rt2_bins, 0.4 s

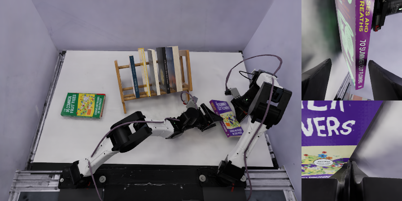R 281 -440 13, -26 35 -90, 51 -74 -43, 0. L 252 -308 67, 41 -87 -26, 4 -27 96, 59. Camera -157 14 953, 51 -1 -86, -1 -100 0

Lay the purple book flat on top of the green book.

0 128 131 128 130 129 128 255 130 120 132 159 133 129 94
